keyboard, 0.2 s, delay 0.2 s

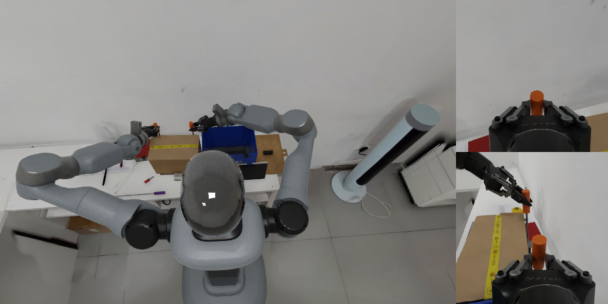R -203 1075 761, -84 53 10, 12 0 99, 21. L -381 1059 761, 14 61 78, 98 1 -18, 21. Camera 1323, 0 87 50, 100 0 0

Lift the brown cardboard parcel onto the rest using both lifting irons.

R> x21 L> f1 s1 x21
